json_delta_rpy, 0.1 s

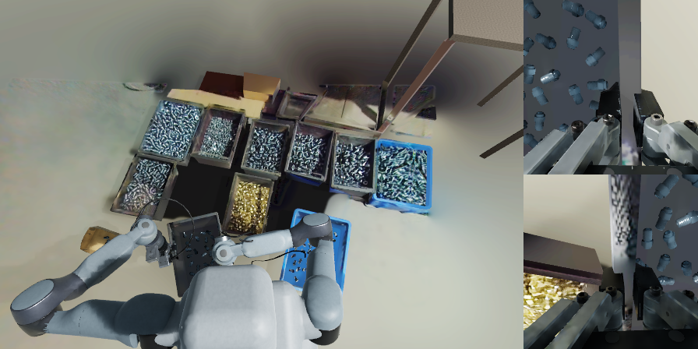R 265 117 214, 22 17 -96, -20 97 13, 8. L 221 325 216, -23 -17 -96, -22 97 -12, 9. Camera 65 -47 1516, 40 -3 -92, -4 -100 1

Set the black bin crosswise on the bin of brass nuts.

{"right": {"position": {"x": -0.4, "y": -0.1, "z": 1.3}, "grip": 0.00}, "left": {"position": {"x": -0.1, "y": 0.1, "z": 1.7}, "grip": 0.00}}
